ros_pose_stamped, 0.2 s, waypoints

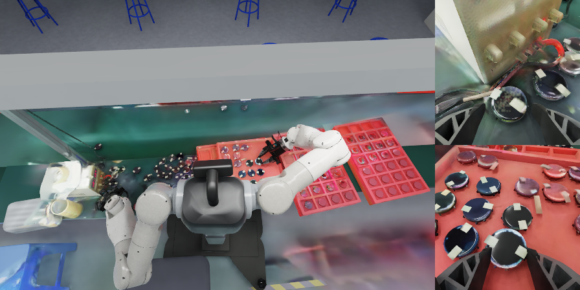R 296 -277 95, -21 68 -71, 96 29 -1, 37. L 162 578 26, 47 53 -71, 74 -67 0, 52. Camera -195 0 1253, 46 -3 -89, -6 -100 0
right_pose: {position: {x: 0.2956, y: -0.2771, z: 0.0948}, orientation: {x: -0.550, y: -0.742, z: -0.225, w: 0.310}}
right_gripper: {position: 0.0375}
left_pose: {position: {x: 0.1624, y: 0.5783, z: 0.0263}, orientation: {x: -0.843, y: -0.377, z: -0.350, w: 0.155}}
left_gripper: {position: 0.0520}

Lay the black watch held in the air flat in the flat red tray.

right_pose: {position: {x: 0.2972, y: -0.2757, z: 0.0917}, orientation: {x: -0.548, y: -0.743, z: -0.227, w: 0.308}}
right_gripper: {position: 0.0000}
left_pose: {position: {x: 0.1644, y: 0.5803, z: 0.0224}, orientation: {x: -0.843, y: -0.376, z: -0.351, w: 0.155}}
left_gripper: {position: 0.0518}
